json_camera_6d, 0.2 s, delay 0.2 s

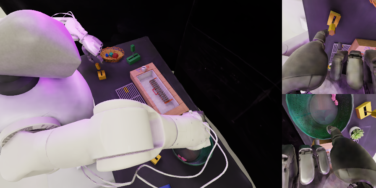R 227 168 747, 27 65 71, -46 73 -50, 41, tips -52 -70 200, -48 -121 199, -26 -77 97, -6 -79 92, 12 -86 83. L -266 -203 990, 2 43 90, 98 16 -10, 44, tips -51 70 197, -48 125 197, -27 81 94, -5 83 90, 13 89 80. Camera 891, 0 -53 -85
{"right": {"position": [0.227, 0.168, 0.747], "rotation": [0.846, 0.193, -0.497, -0.462, 0.731, -0.502], "gripper": 0.041, "thumb": [-0.052, -0.070, 0.200], "index": [-0.048, -0.121, 0.199], "middle": [-0.026, -0.077, 0.097], "ring": [-0.006, -0.079, 0.092], "little": [0.012, -0.086, 0.083]}, "left": {"position": [-0.266, -0.203, 0.990], "rotation": [0.188, -0.888, 0.420, 0.982, 0.159, -0.102], "gripper": 0.044, "thumb": [-0.051, 0.070, 0.197], "index": [-0.048, 0.125, 0.197], "middle": [-0.027, 0.081, 0.094], "ring": [-0.005, 0.083, 0.090], "little": [0.013, 0.089, 0.080]}}

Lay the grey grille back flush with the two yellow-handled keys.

{"right": {"position": [0.123, 0.216, 0.709], "rotation": [0.940, 0.159, -0.303, -0.302, 0.800, -0.519], "gripper": 0.044, "thumb": [-0.052, -0.070, 0.200], "index": [-0.048, -0.120, 0.199], "middle": [-0.026, -0.077, 0.097], "ring": [-0.006, -0.079, 0.092], "little": [0.012, -0.086, 0.083]}, "left": {"position": [-0.266, -0.203, 0.991], "rotation": [0.189, -0.888, 0.420, 0.982, 0.160, -0.102], "gripper": 0.046, "thumb": [-0.051, 0.070, 0.197], "index": [-0.048, 0.125, 0.197], "middle": [-0.027, 0.081, 0.094], "ring": [-0.005, 0.083, 0.090], "little": [0.013, 0.089, 0.080]}}
